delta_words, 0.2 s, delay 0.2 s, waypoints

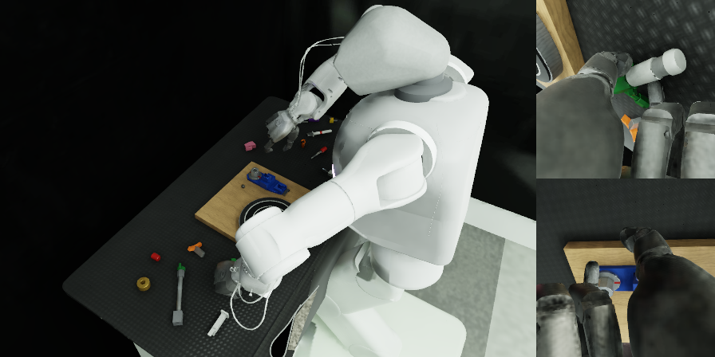R 48 981 1123, -4 97 26, 99 1 11, 39, tips -45 -73 198, -41 -118 197, -21 -77 97, -3 -80 91, 17 -87 79. L -87 1070 652, 17 88 45, -94 28 -19, 29, tips -44 82 195, -42 117 195, -20 80 101, 0 82 92, 19 85 84. Camera 1086, 1 71 70, 100 -1 0

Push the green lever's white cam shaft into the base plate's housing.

R right 0 tipaway 1 open 2t500499500i500501500 L tipaway 0 close 10t502504498i501497499
